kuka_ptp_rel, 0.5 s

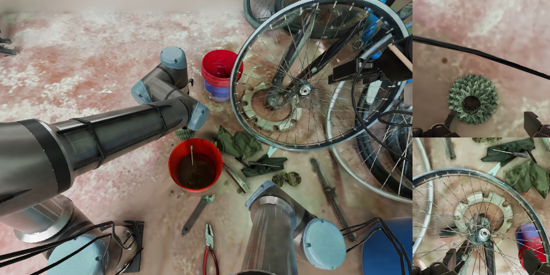R joints 44 -127 111 -95 -71 -41, 373 -379 417, 47 -1 -88, 2 100 0, 88. L joints 50 -73 109 -127 -90 36, 502 69 81, 0 0 -100, 97 26 0, 88. Camera 63 11 743, 44 -6 -89, -6 -100 3

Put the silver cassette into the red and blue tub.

L: PTP_REL {A1 0.20, A2 2.07, A3 1.39, A4 -3.46, A5 -0.02, A6 0.30}
L: GRIP(49.6)
